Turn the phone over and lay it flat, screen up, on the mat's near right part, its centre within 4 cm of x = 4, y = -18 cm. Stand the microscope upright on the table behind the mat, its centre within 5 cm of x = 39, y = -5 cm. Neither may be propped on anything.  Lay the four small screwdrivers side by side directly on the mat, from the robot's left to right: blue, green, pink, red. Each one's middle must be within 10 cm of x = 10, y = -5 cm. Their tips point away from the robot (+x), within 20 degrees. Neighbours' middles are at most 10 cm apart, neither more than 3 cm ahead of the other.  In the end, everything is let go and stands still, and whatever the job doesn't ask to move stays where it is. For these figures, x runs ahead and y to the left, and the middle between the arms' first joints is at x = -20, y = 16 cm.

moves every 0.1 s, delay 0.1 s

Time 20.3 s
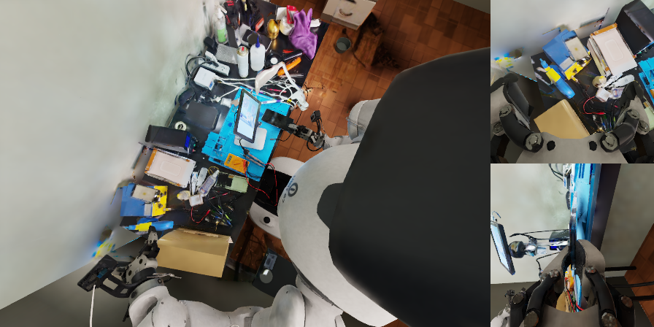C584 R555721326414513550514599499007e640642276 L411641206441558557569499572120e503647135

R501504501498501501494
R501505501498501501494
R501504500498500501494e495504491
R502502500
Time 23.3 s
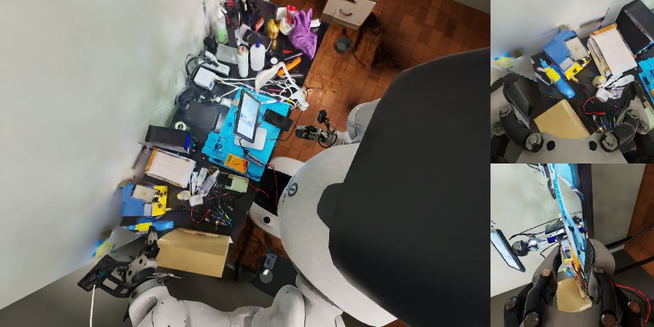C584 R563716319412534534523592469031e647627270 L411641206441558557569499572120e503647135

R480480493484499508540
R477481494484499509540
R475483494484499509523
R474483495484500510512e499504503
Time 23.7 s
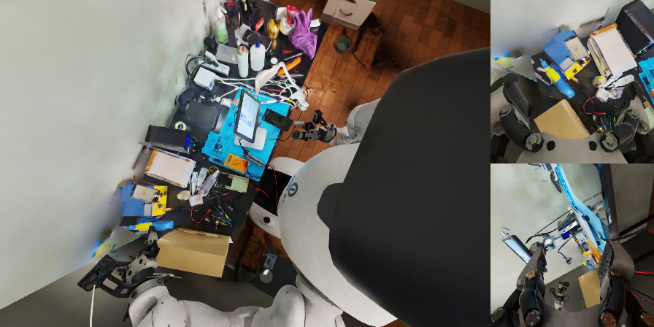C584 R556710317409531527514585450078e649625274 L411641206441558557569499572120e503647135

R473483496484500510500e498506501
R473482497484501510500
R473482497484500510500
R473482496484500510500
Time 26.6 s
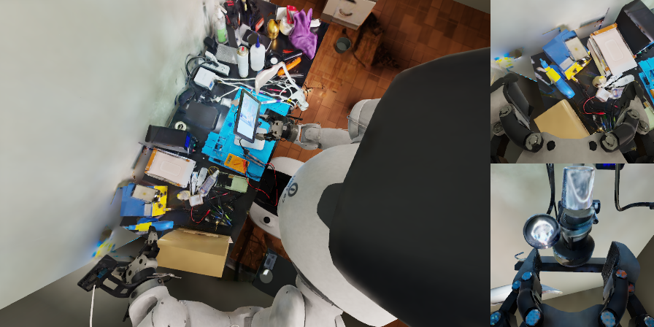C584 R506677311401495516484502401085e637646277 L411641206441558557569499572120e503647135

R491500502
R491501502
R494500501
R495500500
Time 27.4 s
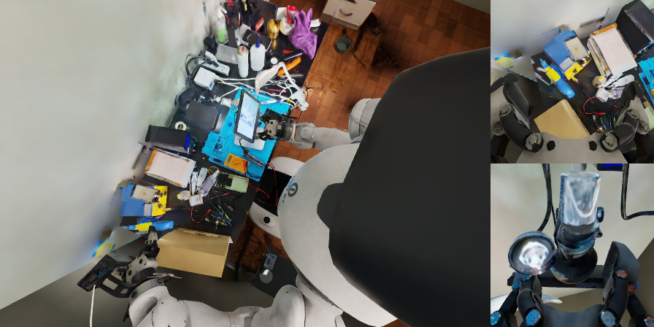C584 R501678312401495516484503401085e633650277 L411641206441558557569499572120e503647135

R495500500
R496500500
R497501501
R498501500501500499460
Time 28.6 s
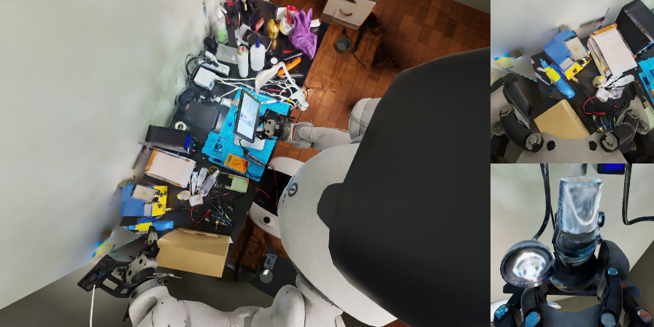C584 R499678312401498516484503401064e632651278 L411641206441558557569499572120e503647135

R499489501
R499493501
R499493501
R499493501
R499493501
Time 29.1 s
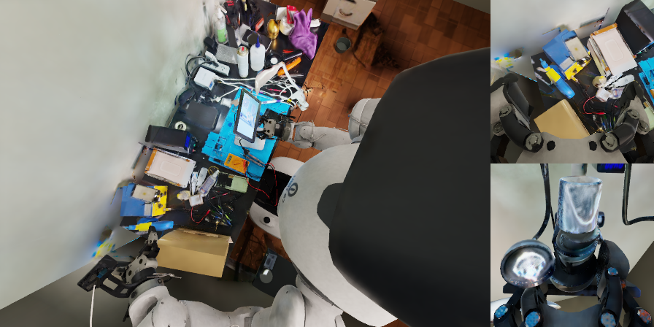C584 R499676312401498516484503401064e633651277 L411641206441558557569499572120e503647135

R499494500
R500496500
R500498500
hold
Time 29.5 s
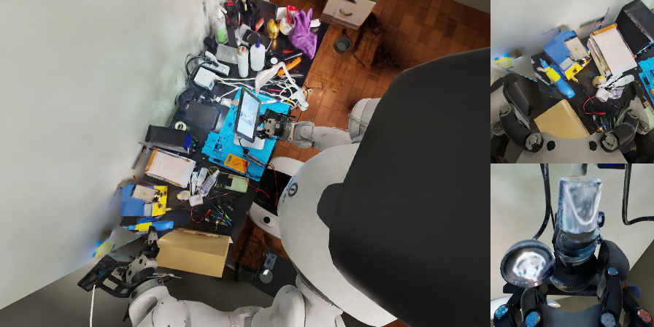C584 R499675312401496516484503401064e632651277 L411641206441558557569499572120e503647135

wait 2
R495497503
R490495505
R488493507
R488492507
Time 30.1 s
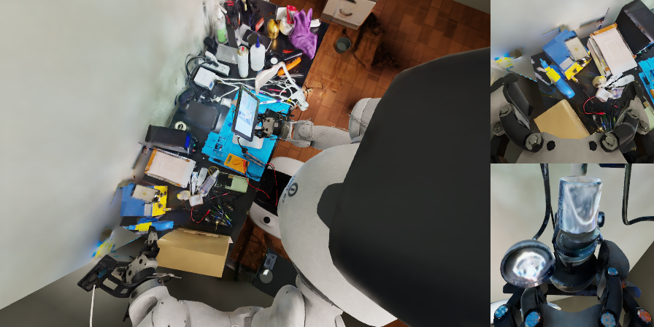C584 R497674313401496516484503401064e631652278 L411641206441558557569499572120e503647135

R488492507
R491495504
R491497505
R489499506
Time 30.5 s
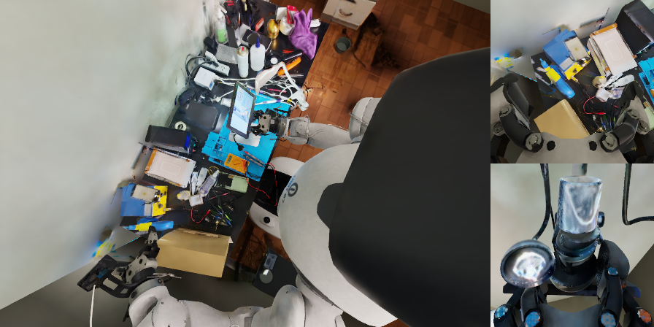C584 R492671316401496516484503401064e628655280 L411641206441558557569499572120e503647135

R487499507500501500490
R486499507
R486499507500502500490
R489500506
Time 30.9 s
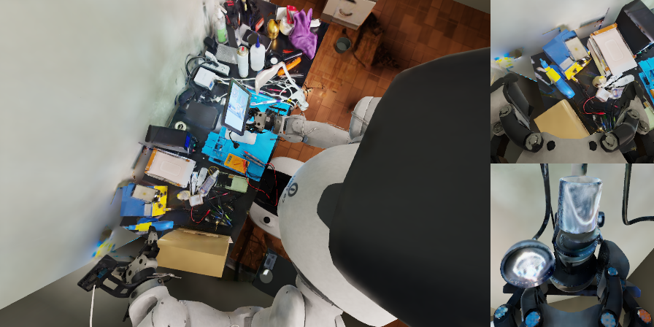C584 R488670318402495517483504402064e624658281 L411641206441558557569499572120e503647135

R489501505
R487502506499501499490
R486502507
R486501507500502500490
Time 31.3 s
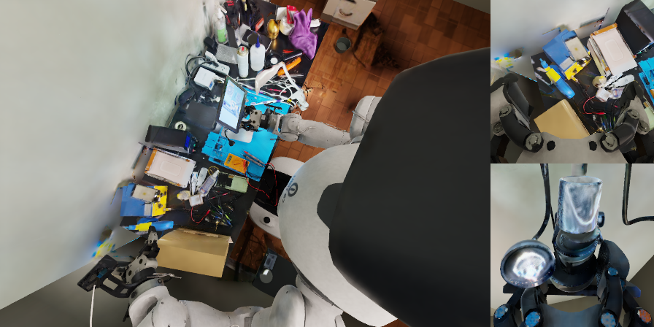C584 R483670321402496518481503402064e620661282 L411641206441558557569499572120e503647135

R486502507
R486502507500501500490
R486502507499502500490
R489501505
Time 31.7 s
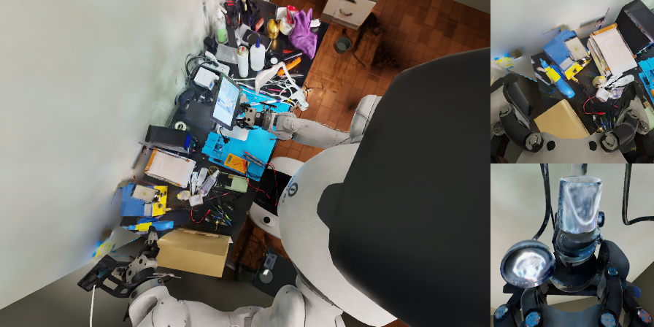C584 R478670324402495521479504402064e615664283 L411641206441558557569499572120e503647135

R489501504
R487502506500501499490
R486502507
R486501507500502500490
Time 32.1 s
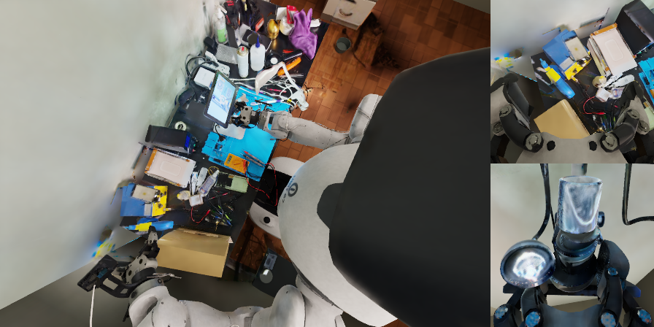C584 R474670326403496522477503403064e610666284 L411641206441558557569499572120e503647135

R486501507
R485501506
R485501507500501499490
R488501505
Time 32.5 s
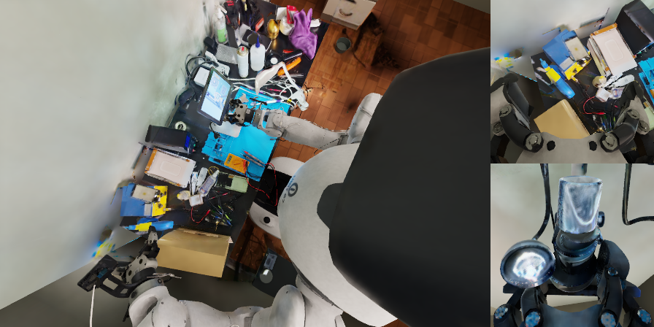C584 R468670329403495524476503403064e605668285 L411641206441558557569499572120e503647135

R489501505500501500490
R487502506500502500490
R486502507
R485501506
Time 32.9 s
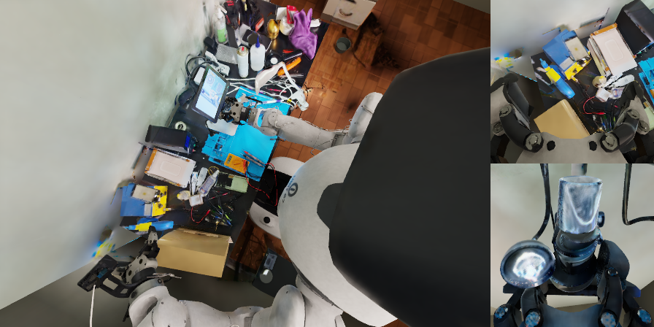C584 R463670332404495527473503404064e599669286 L411641206441558557569499572120e503647135

R485501506500501500490
R485501506500502500490
R485501506
R489501505
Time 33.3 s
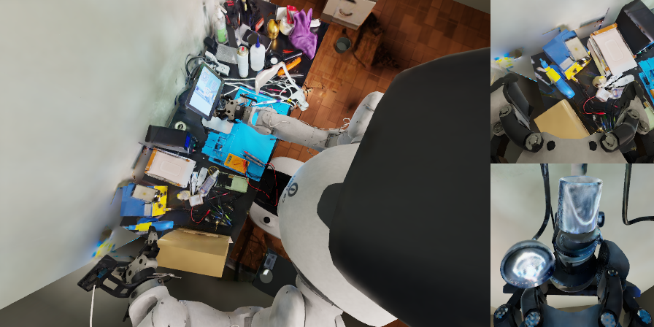C584 R458671335404495528472503404064e594670287 L411641206441558557569499572120e503647135

R489500505499501499490
R487501506
R485500507500502500490
R485501507e482501499
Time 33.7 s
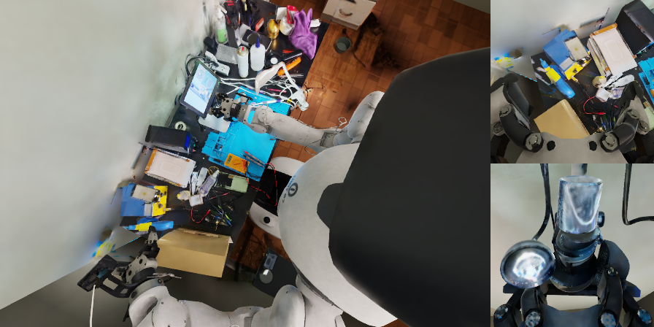C584 R454671337405496530470503405064e589671288 L411641206441558557569499572120e503647135

R485501506
R485500507500502500490
R486499508
R486500506
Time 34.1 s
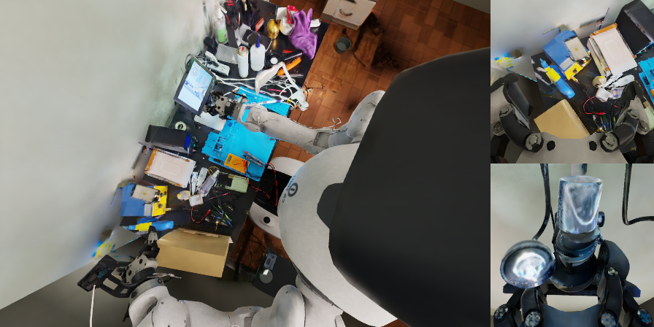C584 R449671340405496532468503405064e583671289 L411641206441558557569499572120e503647135

R487502505
R487503504500501500490
R488503504
R489502503
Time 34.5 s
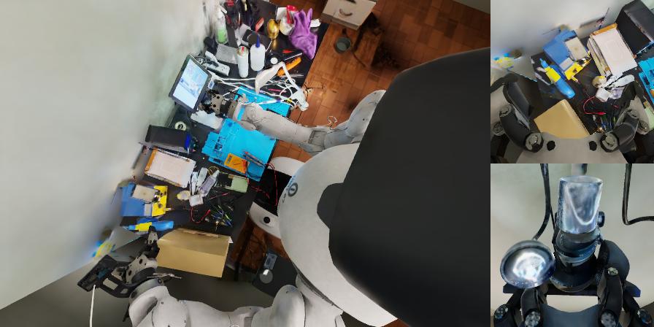C584 R444672343406496533467503406064e578671290 L411641206441558557569499572120e503647135

R491501503
R492502502
R492503501
R493504501
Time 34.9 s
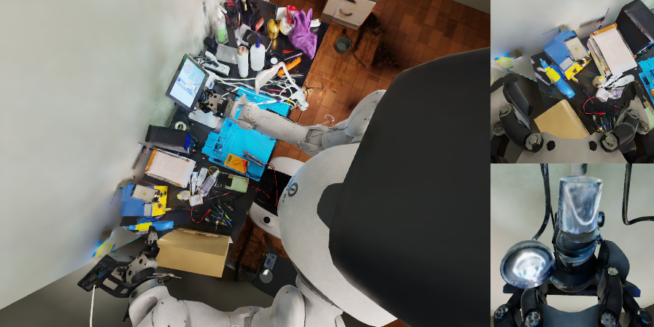C584 R441673344406496534466503406064e575671291 L411641206441558557569499572120e503647135

R493503501
R493503501
R494502501
R496501500
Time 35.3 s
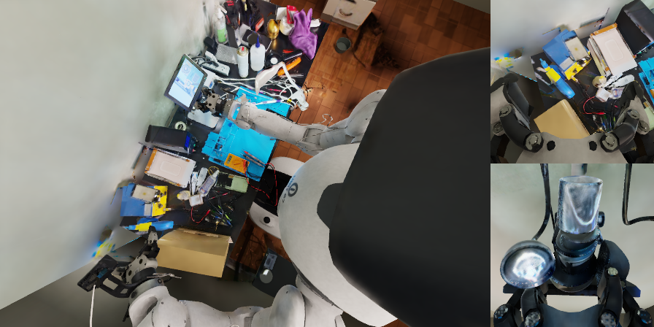C584 R439675345406496534466503406064e573670292 L411641206441558557569499572120e503647135

R496501499
R496502499
R496503499
R496503499
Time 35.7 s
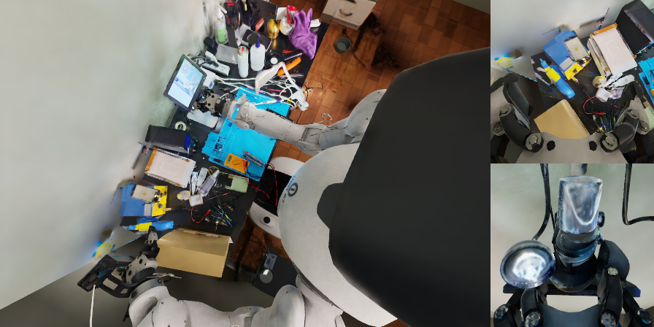C584 R439675346406496534466503406064e572670293 L411641206441558557569499572120e503647135

R496503499
R497503499
R498503499
R498504498
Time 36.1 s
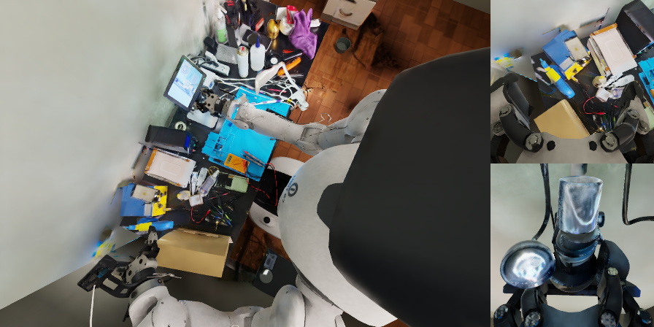C584 R438677346406496534466503406064e571670293 L411641206441558557569499572120e503647135

R498504499
R498504499
R498503498
R498502498
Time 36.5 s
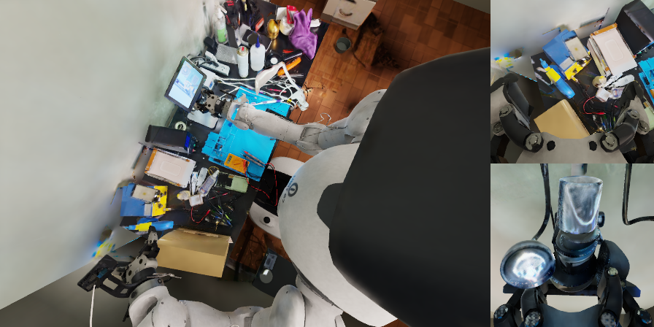C584 R438678346406496534466503406064e571670293 L411641206441558557569499572120e503647135

R498501498
R498501498
R498501498
R498501498
R499501498
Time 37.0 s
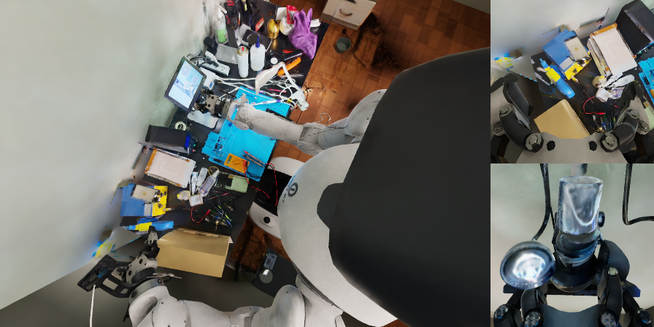C584 R438678346406496534466503406064e570670293 L411641206441558557569499572120e503647135

hold
hold
R500502500
R500504500
R500505500
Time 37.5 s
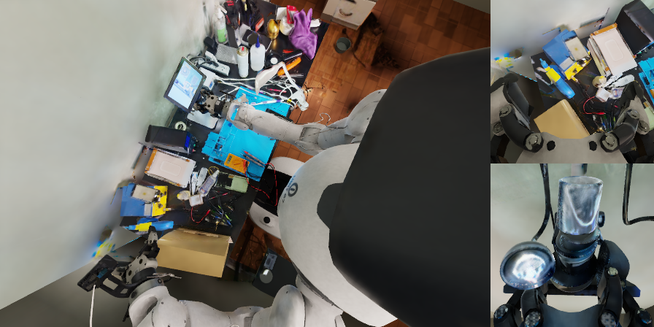C584 R438678346406495533466503406064e570670293 L411641206441558557569499572120e503647135

R500507500
R500506500
R500500500500500500490
hold
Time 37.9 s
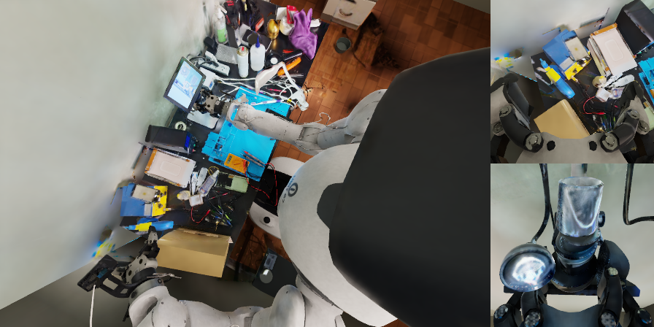C584 R437678346406494533466503406064e570670293 L411641206441558557569499572120e503647135

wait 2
R500501500500500500523
R500501500500500500523
R500501500500500500520
R501505500500500499505
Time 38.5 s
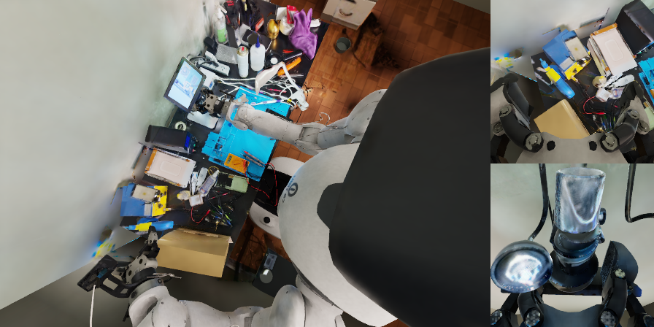C584 R437677346406493533466503406083e570670293 L411641206441558557569499572120e503647135

R501504500
R501504500
R501503500
R506502498
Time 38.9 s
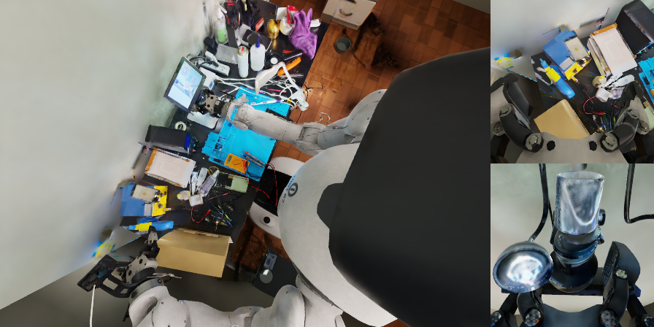C584 R437678346406493533466503406085e570670293 L411641206441558557569499572120e503647135

R511501496
R514501495
R515500495
R515500495
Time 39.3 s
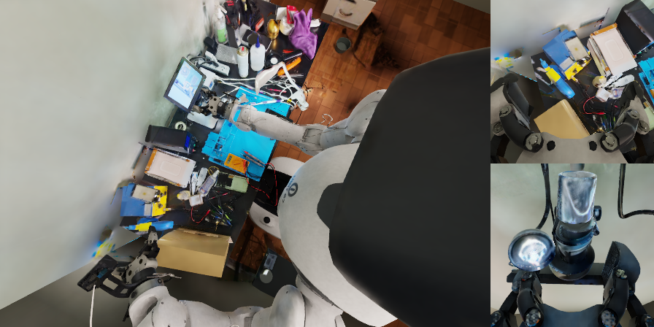C584 R441678344406494533467504406085e574671292 L411641206441558557569499572120e503647135

R515500496
R510500498
R510500498
R513500497501501499500
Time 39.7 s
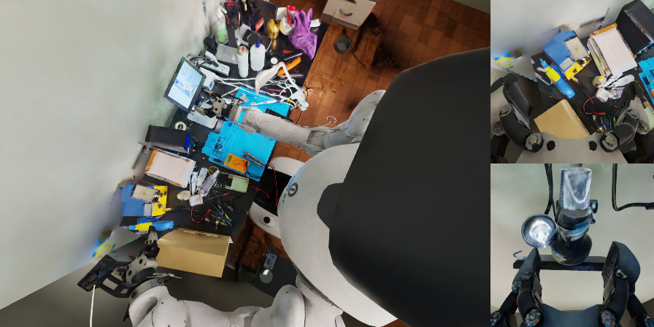C584 R446678342406494533467504406085e579671290 L411641206441558557569499572120e503647135

R515501497
R515500496501500498500
R515500496
R515500496502501499500
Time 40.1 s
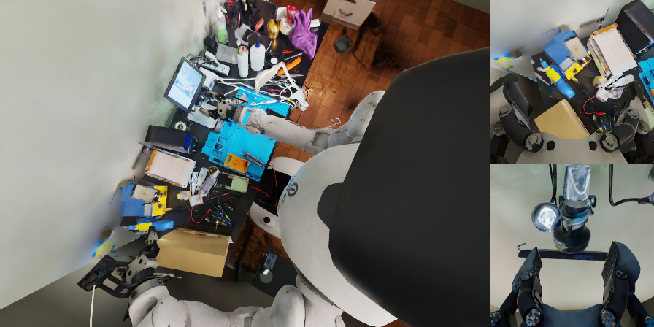C584 R451679340406495533467505406085e584671288 L411641206441558557569499572120e503647135

R515500496
R513499497501500499500
R514500498504500496500
R515501499507501494500
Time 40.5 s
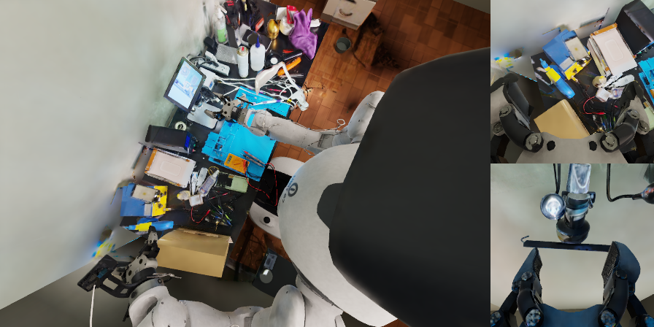C584 R456679338406496533467509406085e590671287 L411641206441558557569499572120e503647135

R516502499508501493500e515498496
R513502497507501494500
R514502500508501493500
R515503500510501491500
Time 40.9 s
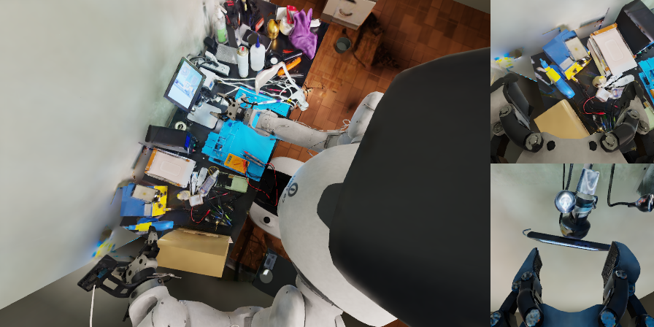C584 R462680338406501534467522408085e595670286 L411641206441558557569499572120e503647135

R513502500510500492500
R512503500511499491500
R513505501514498489500
R509502501509499493500
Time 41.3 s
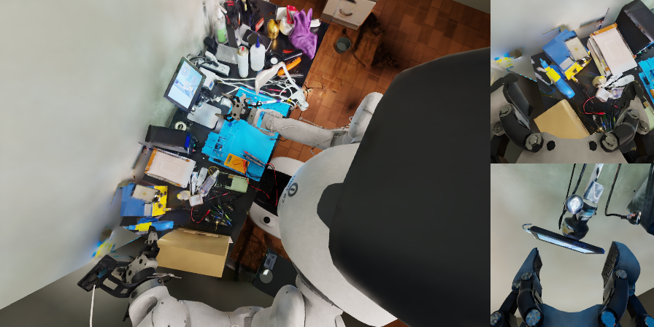C584 R467682338406508534472541413085e601669288 L411641206441558557569499572120e503647135

R508503501509498493460
R509504501513497491460
R510507503515496489460
R509507502515496488461
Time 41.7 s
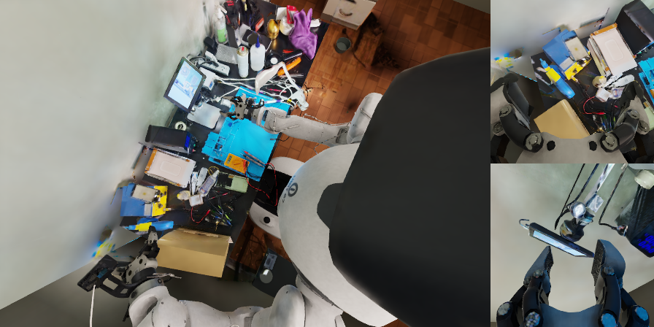C584 R471685338407514533480558421049e606667293 L411641206441558557569499572120e503647135

R509506503515496488473
R509506503515495489487
R509506503516495489500
R509507503516496489500
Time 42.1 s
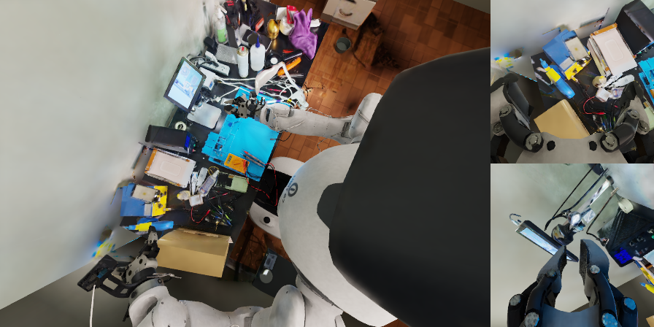C584 R474688340408522531496576435017e611664300 L411641206441558557569499572120e503647135

R508506503515496489500
R508507503515495488500
R509506503515495489500
R509506503515495489500e507493510
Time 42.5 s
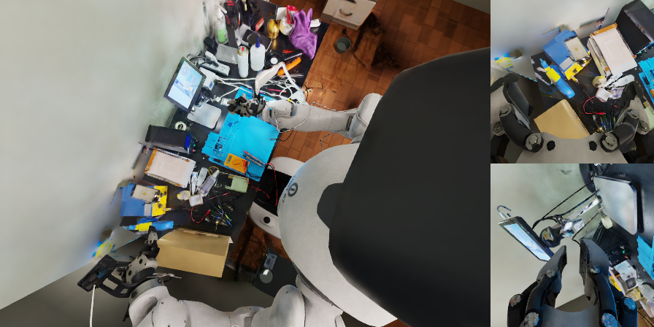C584 R478692341410530531513588454017e614661306 L411641206441558557569499572120e503647135

R509506503515495488500e506493510
R509505505515495489500
R510505505515494489500
R510507504514494488500
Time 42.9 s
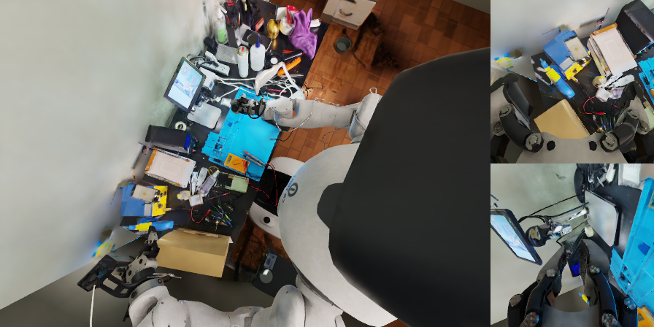C584 R482695343413538532531592475017e616658312 L411641206441558557569499572120e503647135

R510506505514494488500
R510505505514494488500
R511505505513493488500
R511505505513492488500
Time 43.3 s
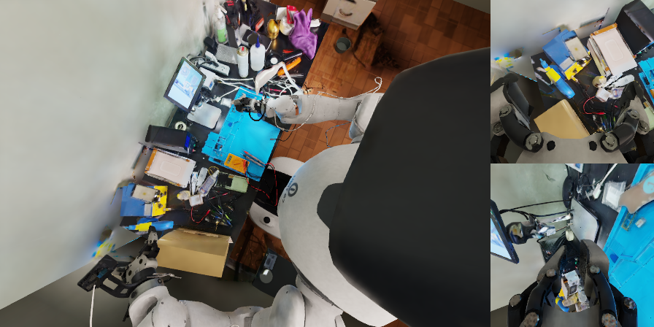C584 R487699346418546533548588497017e618653319 L411641206441558557569499572120e503647135

R512505505513492487500
R511505505512492487500
R506502502507495493500e501493507
R506502503507495493500e501493507
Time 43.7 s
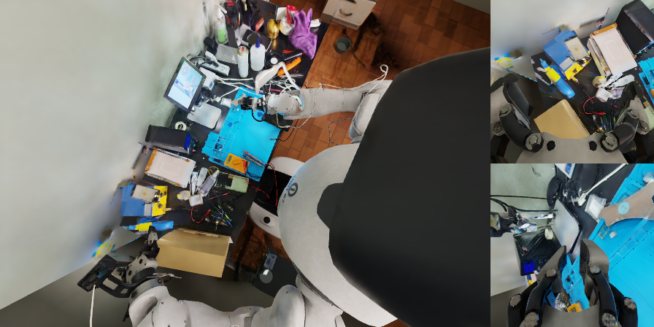C584 R492702348423554534562577516017e619647326 L411641206441558557569499572120e503647135

R509504504509494490500
R507502504507495493500
R506501503507494492500
R509503505509493489500
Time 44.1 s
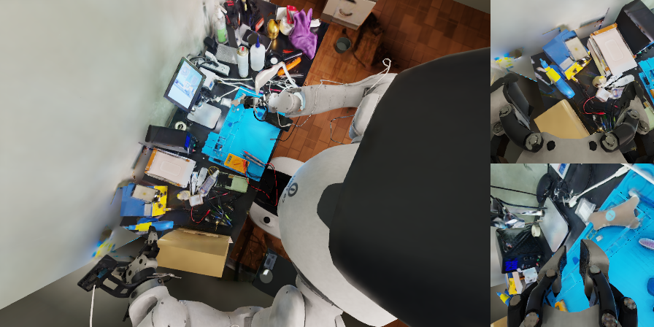C584 R496704350428560535569567528017e620643330 L411641206441558557569499572120e503647135

R506501504507495492500
R507501504506494493500
R509503505508493490500
R508502505507494491500
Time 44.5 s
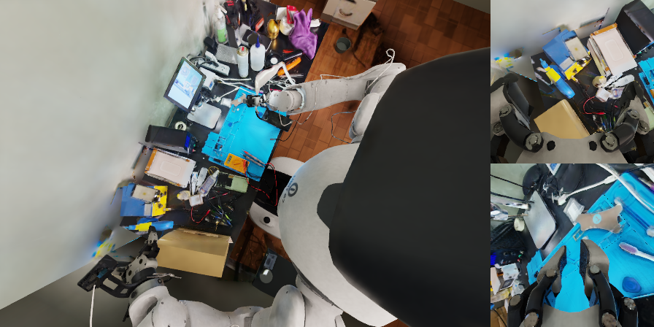C584 R500705353433565536574553541017e619638335 L411641206441558557569499572120e503647135

R507502503506494492500
R509503506507493490500
R507502505506494491500
R507501506506494491500
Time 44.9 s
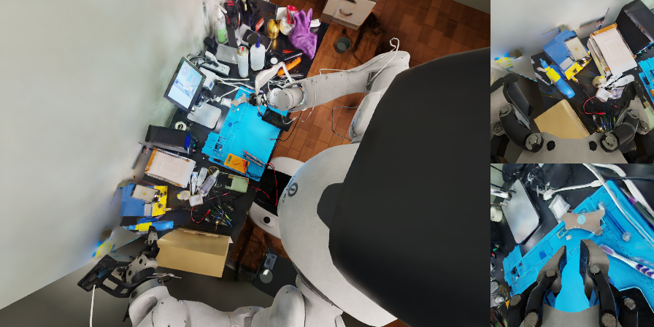C584 R504707355440571537576538552017e617633340 L411641206441558557569499572120e503647135

R509502506507493490500
R508501505506494491500
R508501505505494491500
R509502506506493489500
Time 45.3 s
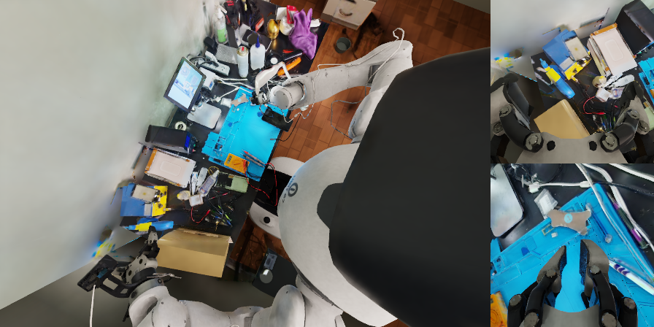C584 R508708358447575538576523561017e615628344 L411641206441558557569499572120e503647135

R508501507506494491500
R508502507506494491500
R511503508506493489500
R509502507505494491500
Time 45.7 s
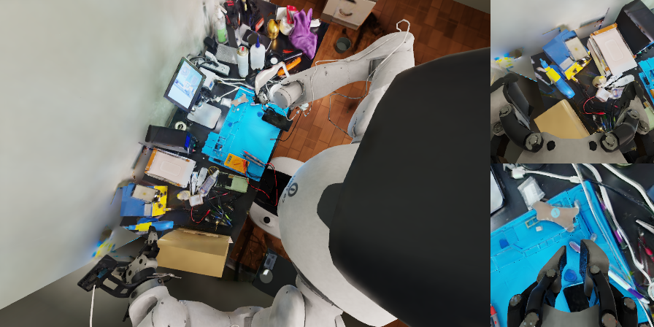C584 R512710360454579540572507569017e613624347 L411641206441558557569499572120e503647135

R508501508506495491500
R510503507507494489500
R508502506505494491500
R509502507505494491500
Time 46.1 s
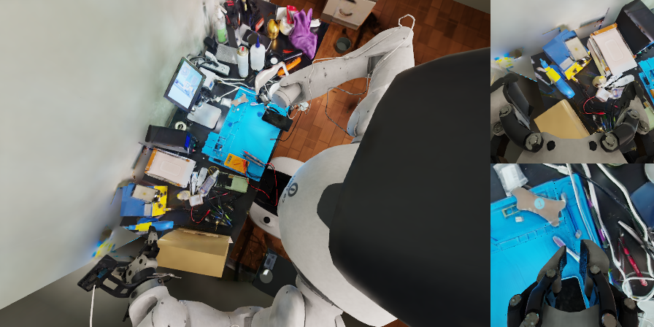C584 R517711363463582543565490575017e611622349 L411641206441558557569499572120e503647135

R510503509506493489500
R509503507506495491500
R508502507505495491500
R510503506505494490500
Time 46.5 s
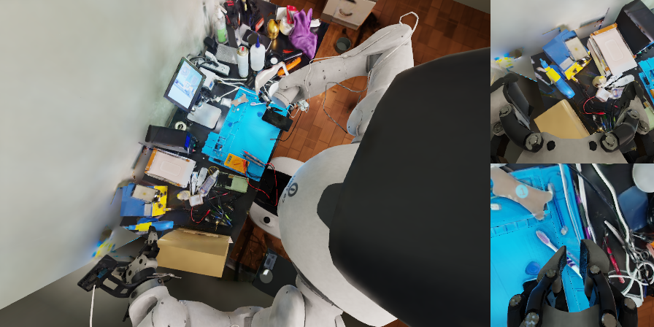C584 R521712367470583547556475579017e609621350 L411641206441558557569499572120e503647135

R508503507505494491500
R509504507504494491500
R509504507504494491500
R509504507504494491500
